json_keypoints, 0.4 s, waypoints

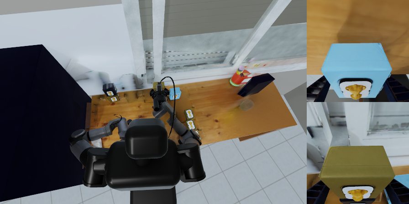R 570 -114 197, 91 2 -41, 3 -100 1, 89. L 128 132 44, -31 -5 -95, 16 -99 0, 87. Camera -36 -50 1242, 42 -1 -91, -5 -100 -1
{"right": {"points": [460.7, -117.0, 245.4, 568.7, -59.8, 196.2, 571.8, -168.3, 196.9]}, "left": {"points": [165.6, 138.6, 158.2, 137.0, 79.3, 44.5, 119.3, 185.3, 44.4]}}

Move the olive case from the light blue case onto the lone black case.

{"right": {"points": [454.4, -116.7, 242.4, 561.8, -51.9, 192.8, 565.7, -175.0, 193.4]}, "left": {"points": [166.6, 139.3, 152.6, 139.4, 72.4, 38.6, 119.6, 194.2, 38.7]}}
